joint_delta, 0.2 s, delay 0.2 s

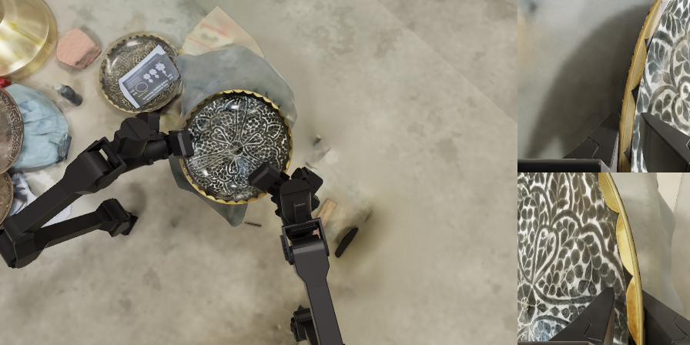R joints 40 75 72 -33 -1 53, 300 -54 285, 61 53 -60, 3 -76 -65, 6. L joints -23 56 60 -42 1 -54, 276 185 274, 71 -34 -61, 21 -73 65, 8. Camera 113 -98 1113, 19 10 -98, 46 -89 0

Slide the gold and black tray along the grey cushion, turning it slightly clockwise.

R553527518508575554494 L584521516502563556492
